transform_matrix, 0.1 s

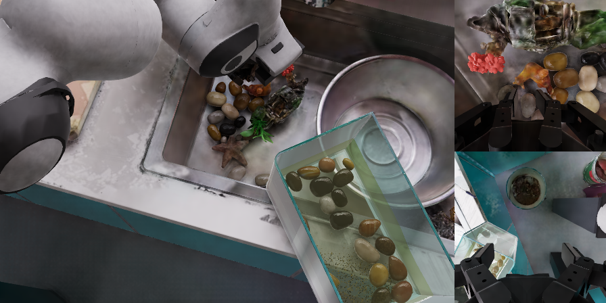R 333 -306 500, -1 -1 -100, -100 0 1, 85. L 711 154 43, 7 -4 -100, -97 22 -8, 27. Camera 297 -77 1031, 24 17 -96, 59 -81 0
right matrix: 0.002 -1.000 -0.006 0.333 -1.000 -0.002 -0.014 -0.306 0.014 0.006 -1.000 0.500; gripper: 0.085
left matrix: -0.224 -0.972 0.072 0.711 -0.974 0.221 -0.038 0.154 0.021 -0.079 -0.997 0.043; gripper: 0.027

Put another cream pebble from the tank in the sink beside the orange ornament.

left matrix: -0.225 -0.972 0.072 0.708 -0.974 0.222 -0.038 0.154 0.021 -0.079 -0.997 0.073
